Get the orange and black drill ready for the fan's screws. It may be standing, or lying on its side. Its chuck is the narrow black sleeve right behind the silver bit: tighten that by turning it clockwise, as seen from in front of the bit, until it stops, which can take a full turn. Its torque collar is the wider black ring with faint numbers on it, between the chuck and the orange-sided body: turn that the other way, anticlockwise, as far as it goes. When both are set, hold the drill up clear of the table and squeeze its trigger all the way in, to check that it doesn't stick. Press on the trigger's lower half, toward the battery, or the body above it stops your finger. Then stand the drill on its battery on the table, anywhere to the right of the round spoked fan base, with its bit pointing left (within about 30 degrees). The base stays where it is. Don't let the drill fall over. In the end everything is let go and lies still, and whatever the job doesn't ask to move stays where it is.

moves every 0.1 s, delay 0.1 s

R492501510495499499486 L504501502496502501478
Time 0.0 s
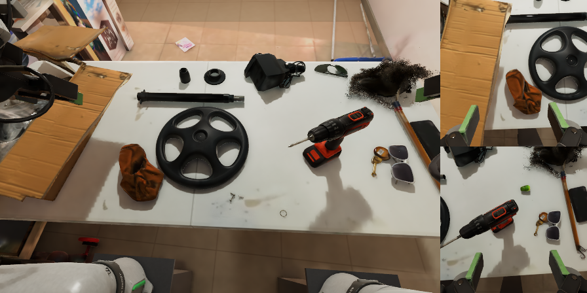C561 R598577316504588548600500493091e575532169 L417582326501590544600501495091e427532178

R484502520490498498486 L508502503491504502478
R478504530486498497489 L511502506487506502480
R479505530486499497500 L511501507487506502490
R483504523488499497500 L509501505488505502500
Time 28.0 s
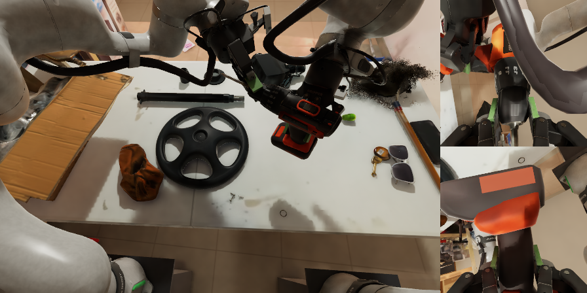C561 R543613318462562431575477438046e577514262 L520589333543519412478407470042e412550308

L500501500517499490490
L500501499516499490490
L501502500516500490490e483492490
L501502500516500490490e482494490
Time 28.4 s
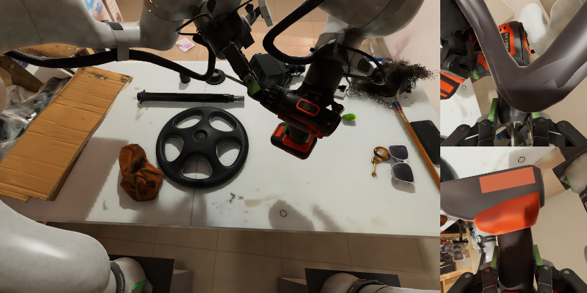C561 R543613318462562431575477438046e577514262 L520589333547532418465421450042e408545304

L501502500516499489490
L501501500516499489490
L501501500516499489490
L501500500516499490490
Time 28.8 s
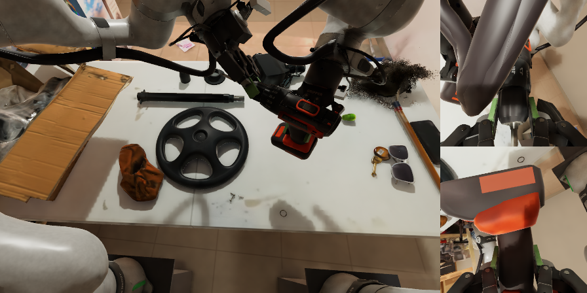C561 R543613318462562431575476438046e577514262 L520590333553543427454442433042e401541299

L501500500516499489490
L500500499516499489490
L500500499515500489490e479499487
L500500500515500489490e478502489
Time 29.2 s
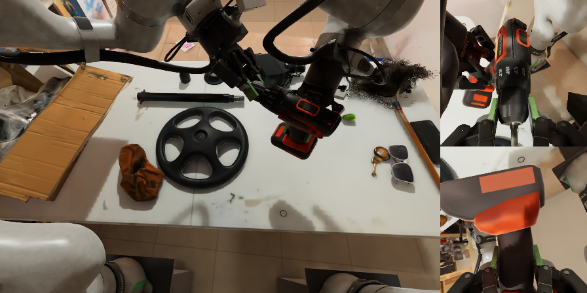C561 R543613318462562431575477438046e577514262 L520590334560550438446468422042e394538293

L501500500516500489490
L500500499516500489490
L500500498515500489490
L500500498515500488490
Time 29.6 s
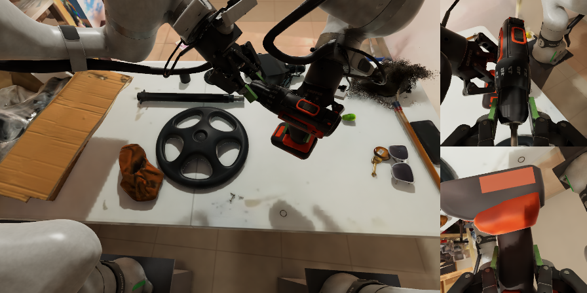C561 R543613318462562431575477438046e577514262 L521590334568553450443496418042e387538288

L500499498515500488490
L500500500500500500490
R499500498 L500500500500500500490
L502499504503501499490
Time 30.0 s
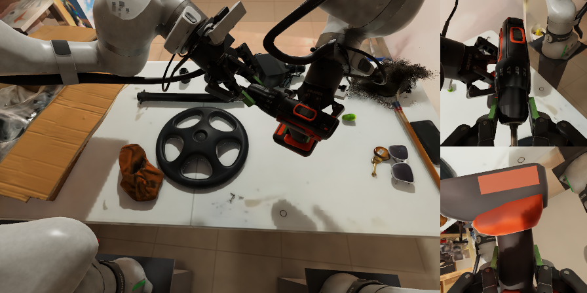C561 R543613318462562431575477438046e577514262 L520591333573553456443510418042e381541285

L500500499502499497490
R498499499
hold
hold
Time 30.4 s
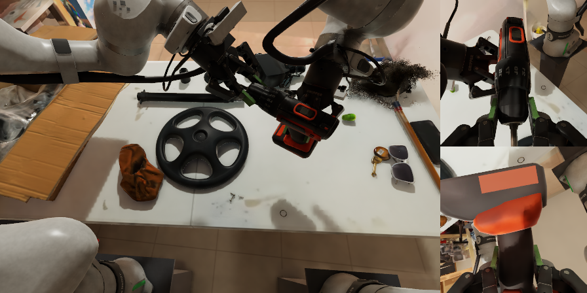C561 R543613318462562431575476438046e577514262 L520591333573553457443513419042e381540285

hold
L501500501500500500527
L501500501500500500527
L501500500500500500527
R502501500 L501500497499501500520
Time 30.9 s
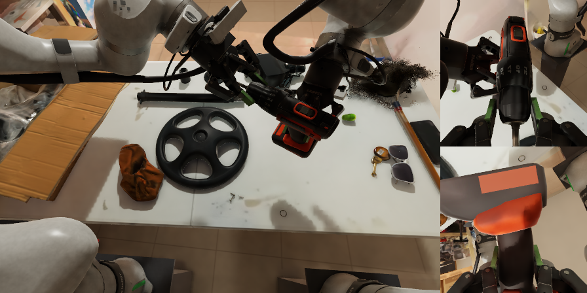C561 R543612318462561431575477438046e577514262 L520591334574553457444513419054e381540285

R502502500 L506499493499501499511
R501502500 L510499492
L510499492
L507499494
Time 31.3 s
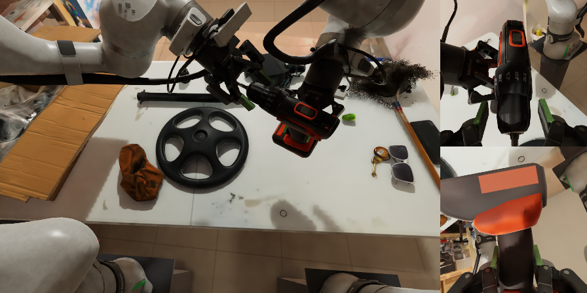C561 R543612318462561431575477438046e577514261 L523591332574552456443513419070e382540286

L505499495499500499500
L506499494
L506499494
L505499496
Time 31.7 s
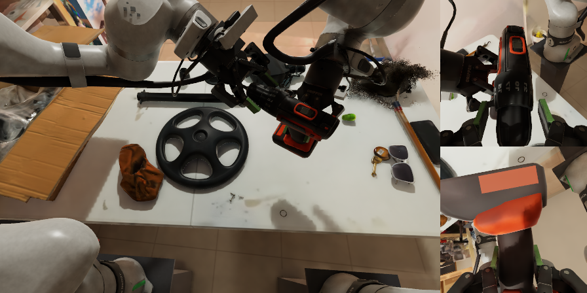C561 R543613318462562431575477438046e577514261 L525591330574551456443513419070e382541287

L503498496
L503498496500501500500
L503499497500501500460
L502500498499500500460
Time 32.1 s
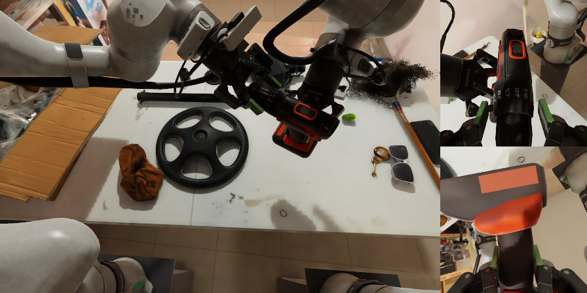C561 R543613318462562431575477438046e577514261 L527590328574550455442513419068e383540287

L500500499499500500460
L500500499500500500460
L500500499500500500460
L500500499500500500460
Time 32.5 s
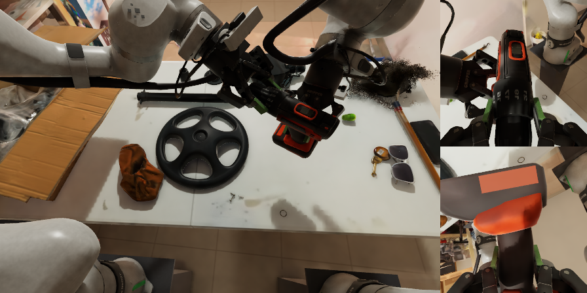C561 R543613318462562431575477438046e577514261 L527590328574550455442512419054e383540287

L500500499494500504460
L500500499487500509490
L500499500483501512490
R501499502 L501499501484501512490
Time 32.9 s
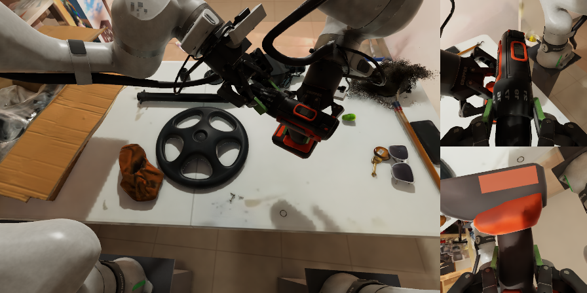C561 R543613318463562431575476438046e577514261 L527591328570550449442498418054e386540289

L500500500484501511490
L499500500484501511490
L499500500484501511490
L500500500484501512490
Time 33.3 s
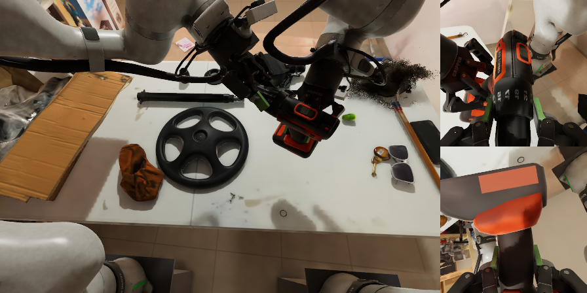C561 R543613318462562431575477438046e577514261 L527590327562548437445469423054e395539294

L500500500484501512490
L500500500484501511490
L499500499484501511490
L499500499484501511490
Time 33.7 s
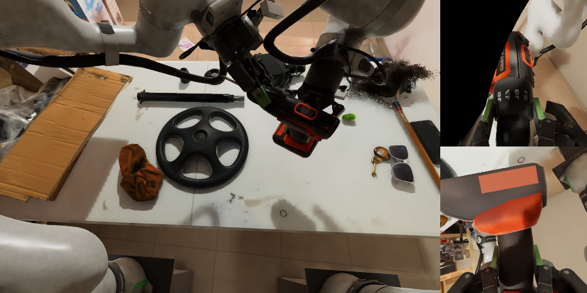C561 R543613318462562431575477438046e577514261 L527590327554541427452443433054e402541299

L500500500484502511490
L500500500484502511490e512518516
L500500499484501511490e511519516
L499500499484501511490
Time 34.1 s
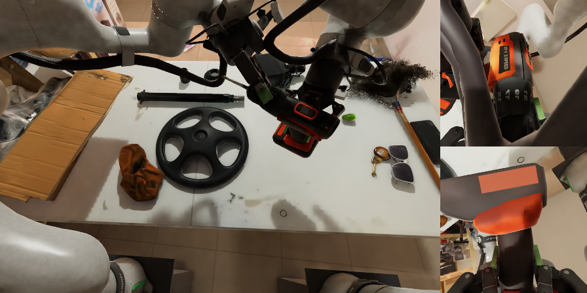C561 R544613318462562431575476438046e577514262 L526590327547531418463422449054e407546304

L499500499485501511490
L500500500485502511490
L500500500484501511490
L500501500484501511490e505523512
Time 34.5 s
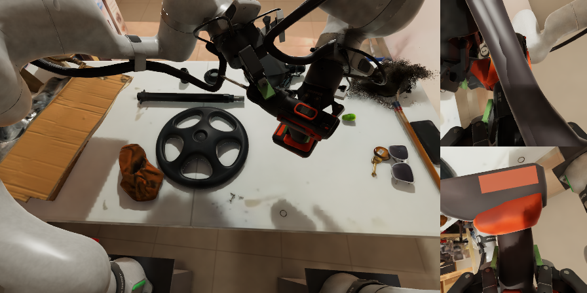C561 R543613318462562431575477438046e577514262 L526589327543519412478408469054e411552309

L500501499484501510490e501523511
L500501500484501510490
L500500500484501511490
L500500500485501511490
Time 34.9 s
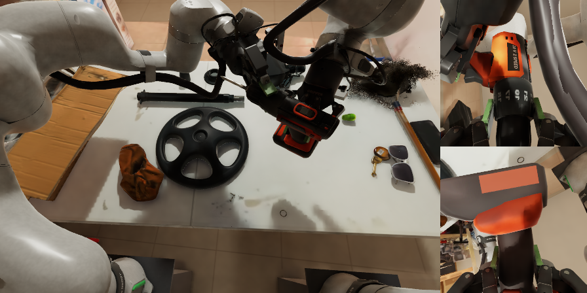C561 R543613318462562431575476438046e577514262 L526589327540504409493400493054e412560313

L500500500485501510490e498518506
L500501500484501511490e495521506
L500501500484500511490
L500501499485500511490
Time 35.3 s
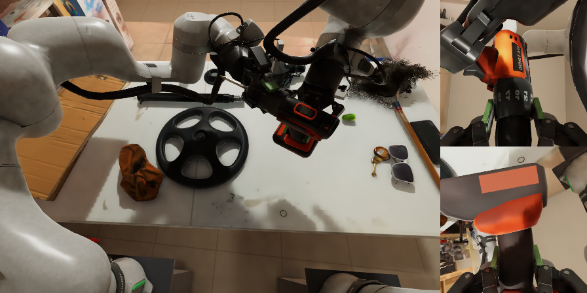C561 R543613318462562431575477438046e577514262 L526589327540489409510402516054e412566315

L501501499485500511490
L501501500484500511490e491512501
L501501499485500511490e488514501
L500502499485500511490
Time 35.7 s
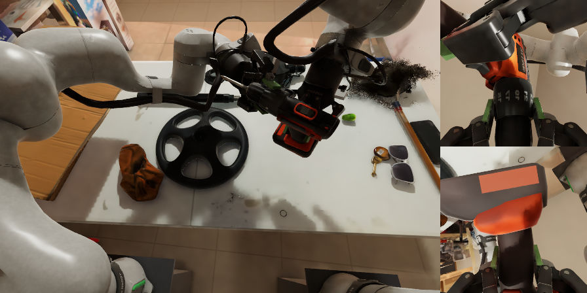C561 R543613318462562431575477438046e577514262 L526588327542475413526411538054e410569315

L500501499485500511490
L501501500484500512490
L500500500500500500490
R502500504 L500500500500500500490
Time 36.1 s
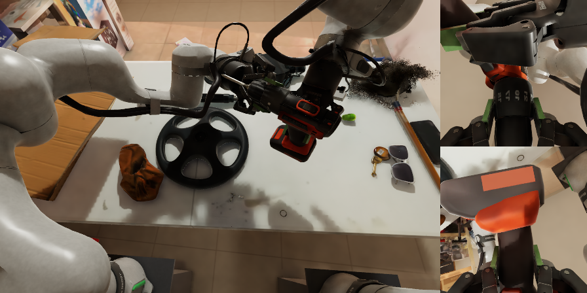C561 R543612317463561430576476439046e577514261 L527588328547464419536424554054e406572315

R502500503 L502499502498501503490
R502503500 L501501500496500502490
R501503502 L499502499
R501501502
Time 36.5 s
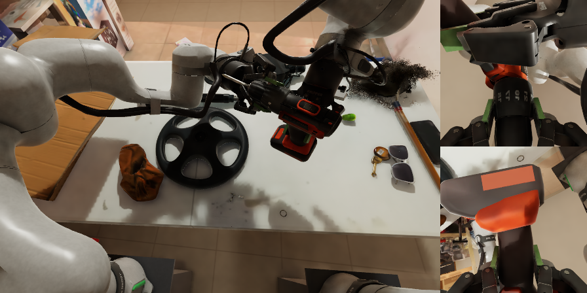C561 R543612317462561431575476438046e577514261 L527587328547464420537425555054e407572315

R501501502
R500501502 L498500499
L498500499
L498500499500500500515
L499500499501500501515
L498502501501500501515
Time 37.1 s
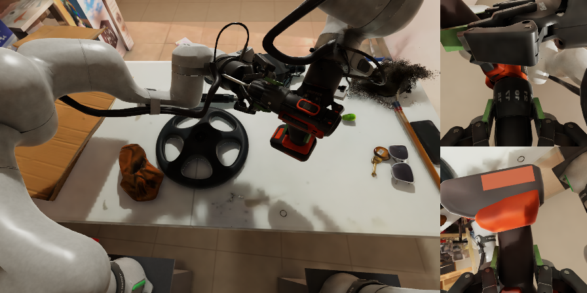C561 R543613318462562431575477438046e577514262 L527588328548464420537425555057e406572315

R500499498 L498503505501500501508
R499499496 L498508513499499501500e500515503
L498513518497500502500e503522505
L500519518498496506500
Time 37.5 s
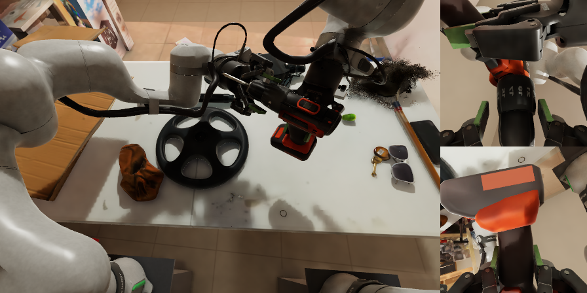C561 R543612318462562431575477438046e577514262 L526590331549464420538426556069e405572315

L501520514500492511500
L502517507502489514500
L500517502502488514500
L503518496501488514460e478474485
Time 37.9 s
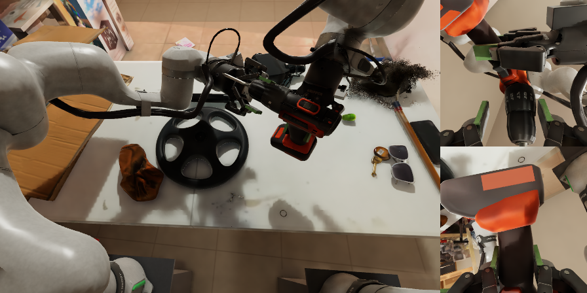C561 R543613318462562431575477438046e577514262 L526598336562473427542433561068e401571313

L505516493501489514460e481473484
L507510491503490513460
L507506491504491512460
L506502494503493508460
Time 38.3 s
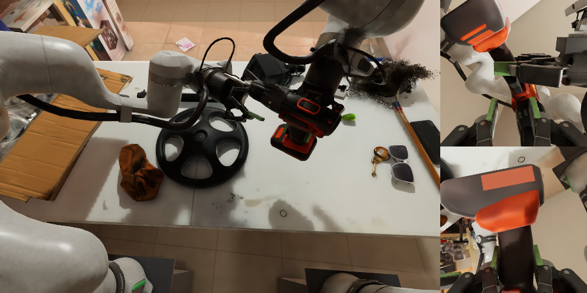C561 R543612318462562431575477438046e577514262 L528604333576488437545439566041e394560307

L506501496501496504464
L506501499501498501474
L508500498501499501483
L508499498501499501493
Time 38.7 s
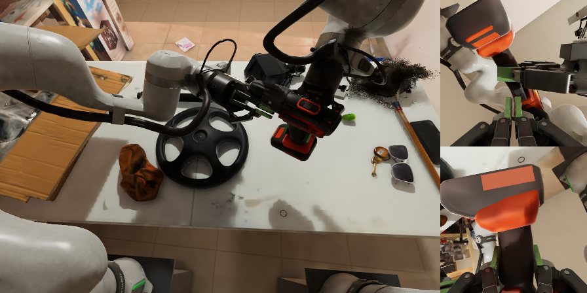C561 R543612318462562431575477438046e577514262 L530605331580494440546441567004e394553303

L507500498501498501500
L507500499
L504500500
L501499502
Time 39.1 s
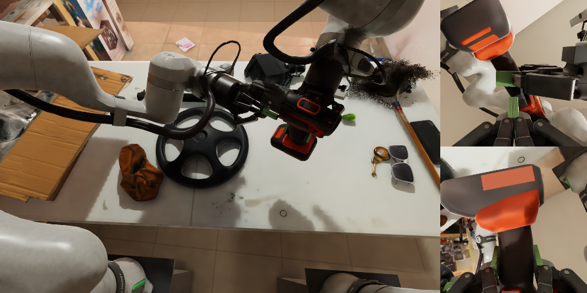C561 R543612318462562431575477438046e577514262 L532605329581495441545441567000e394553303

L501499503
L501499502
L501499502
L501499502
L501499502
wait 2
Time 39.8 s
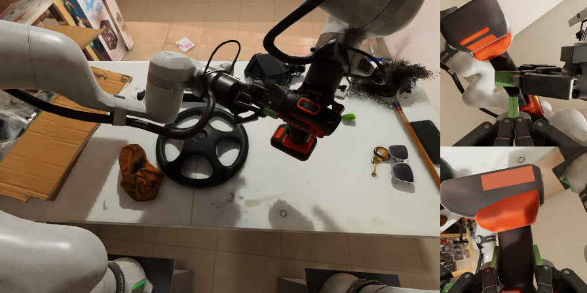C561 R543612318462562431575477438046e577514262 L532605330581495441545441567000e395552303

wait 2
L506501498501500501500
L511502495
L512502494501501500500
L508501495
L504500497
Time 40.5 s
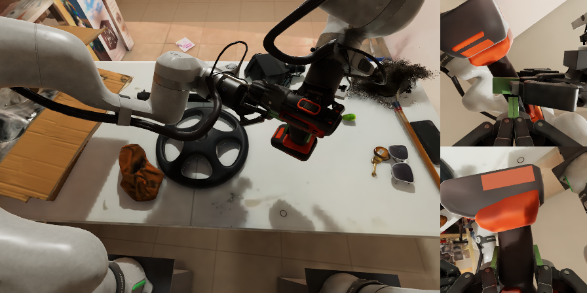C561 R544613318462562431575476438046e577514262 L536605328581497441546440566000e397552304

R498500500 L506500495
R498500500 L507500495
L507500495
R498500501 L507500495
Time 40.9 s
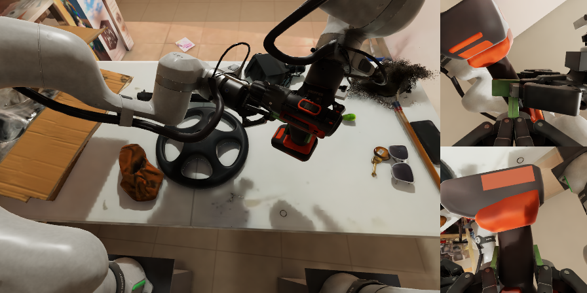C561 R544613318463562431575476438046e577514261 L538605327580497441546440566000e397552304

R498500501 L508500494
R497500501 L507500495
R496499502 L506500495
R495499502 L505499496
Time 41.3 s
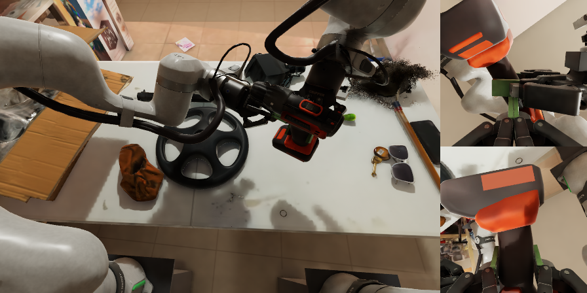C561 R544613318463562431575476438046e577514262 L538606327581497441545440566000e397552304

R495499502 L505499496
R495499502 L505500496
R495500502 L505500496
R495500502 L505500496
R495500502 L505500496
R498500502 L496500502
R500500503 L488500508
R508500504499498501490 L476500516
R517501503498497501490 L469500520
R522502504498496501490 L470500519
R526504504498495502490 L472499518
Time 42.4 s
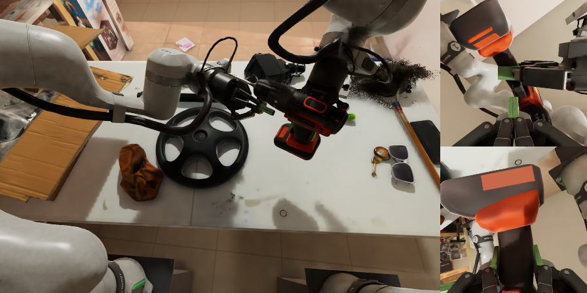C561 R548613319463560430577477440046e578516264 L529605334581496441545440566000e394553303

R529505504497494502490 L473499518
R530507505497494502490 L472498518e487509497
R530511506497493502490 L471497518e486510497
R527513504496492503490 L471496519
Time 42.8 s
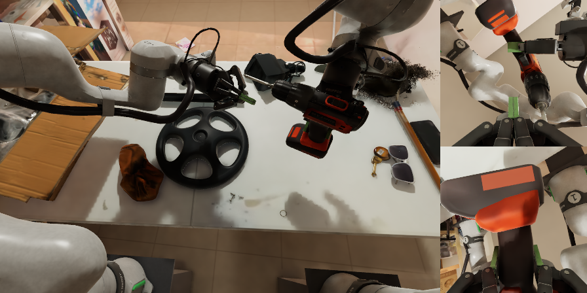C561 R558615321466557425582479447046e580519270 L518605342581497441545440566000e390554302

R525514503496492503490 L472495519
R527520504496491503490 L477495515
R526523503496489503490 L482496511
R519520502496491503490 L487498507
